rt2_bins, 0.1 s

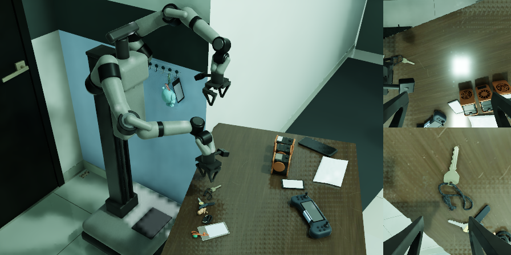R 504 -77 79, 4 -4 -100, 97 -24 5, 48. L 403 139 335, 2 -2 -100, 1 100 -2, 89. Camera 1193 -1201 1244, -47 68 -56, 82 57 0

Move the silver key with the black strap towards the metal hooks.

0 130 130 123 130 130 123 118 128 128 128 128 128 128 2
